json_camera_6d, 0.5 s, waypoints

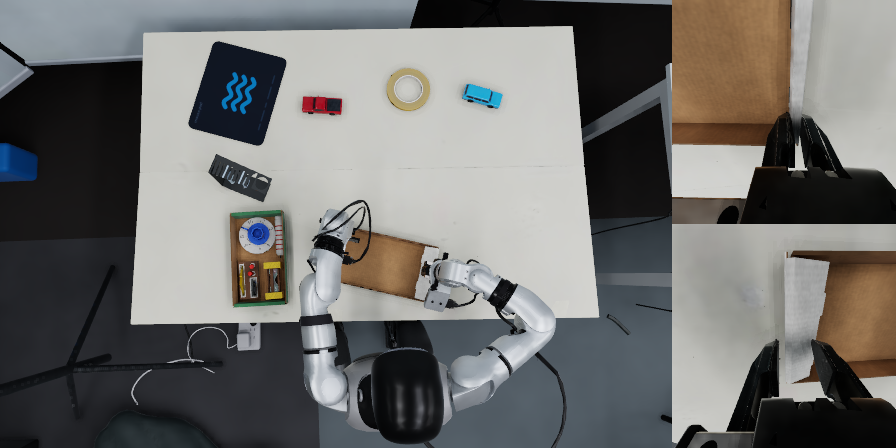R 241 123 1174, -7 10 99, -97 -23 -5, 34. L 9 23 1206, 1 10 99, -97 -22 3, 9. Camera 1222, 0 -11 -99
{"right": {"position": [0.241, 0.123, 1.174], "rotation": [-0.227, 0.967, -0.112, -0.971, -0.234, -0.050], "gripper": 0.034}, "left": {"position": [0.009, 0.023, 1.206], "rotation": [-0.224, 0.970, -0.096, -0.975, -0.221, 0.035], "gripper": 0.009}}

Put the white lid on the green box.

{"right": {"position": [0.245, 0.125, 1.175], "rotation": [-0.222, 0.969, -0.113, -0.973, -0.227, -0.034], "gripper": 0.034}, "left": {"position": [0.008, 0.023, 1.207], "rotation": [-0.223, 0.970, -0.095, -0.975, -0.220, 0.039], "gripper": 0.000}}
